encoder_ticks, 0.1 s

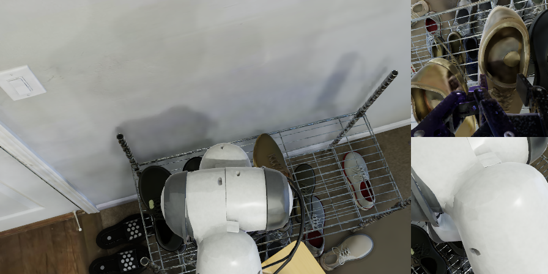R joints -29 47 -4 -140 26 189 -25, 304 -287 -118, -5 -12 -99, 53 84 -13, 40. Camera 132 -27 1256, 30 -19 -93, -54 -84 0
1714,2584,2008,458,2342,4199,1769,40

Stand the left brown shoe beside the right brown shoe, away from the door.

1655,2569,2014,456,2332,4169,1760,39
